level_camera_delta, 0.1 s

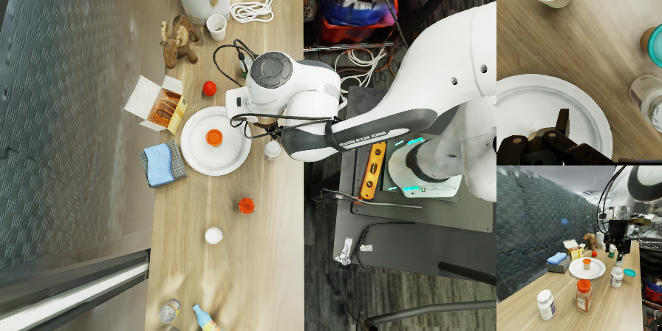R 28 816 249, -1 100 2, 75 2 -67, 83. Camera 932, -1 99 17, 100 1 0

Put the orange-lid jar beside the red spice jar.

R442505492498500498501
